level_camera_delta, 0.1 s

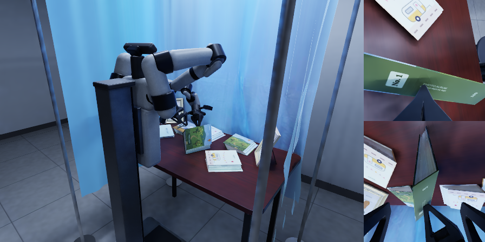R 2 433 1157, 47 88 11, -50 15 85, 79. L 97 478 1212, 9 75 -66, -70 -42 -57, 0. Camera 626, 0 34 94, 100 0 0

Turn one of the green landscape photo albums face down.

R501501500500501500501 L500500500
